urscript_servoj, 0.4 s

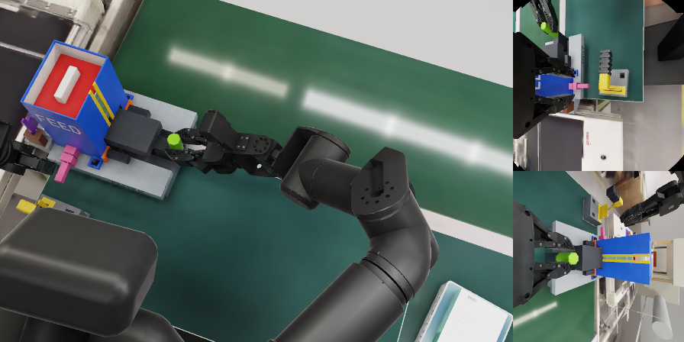R joints 87 -152 -44 -92 -74 -20 17, 416 92 119, 0 87 -50, 100 1 0, 26. L joints 80 83 74 -141 -34 -42 -68, 266 304 182, 22 0 -97, -1 100 0, 41. Camera 51 -217 1200, 32 11 -94, 34 -94 0
servoj([1.5168, -2.6452, -0.7626, -1.6065, -1.2930, -0.3442, 0.2978]) # right
rq_move(194) # right
servoj([1.4001, 1.4461, 1.2976, -2.4549, -0.5982, -0.7400, -1.1826]) # left
rq_move(158) # left

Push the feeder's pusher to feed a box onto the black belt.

servoj([1.5279, -2.6959, -0.7838, -1.5876, -1.3139, -0.3240, 0.2732]) # right
rq_move(255) # right
rq_move(157) # left
